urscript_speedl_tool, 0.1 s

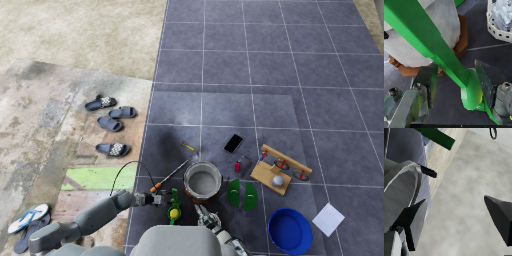R 19 1134 190, -56 16 81, -43 -89 -12, 64. L -119 1274 260, 83 54 14, -2 27 -96, 41. Camera 1434, -1 87 49, 100 1 0

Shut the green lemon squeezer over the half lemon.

speedl(in_tool([-0.178, -0.040, -0.170, -0.29, -0.17, 0.94]), a=5) # right
rq_move(16) # right
speedl(in_tool([0.023, 0.123, -0.022, 0.07, 0.15, 1.04]), a=5) # left
rq_move(154) # left
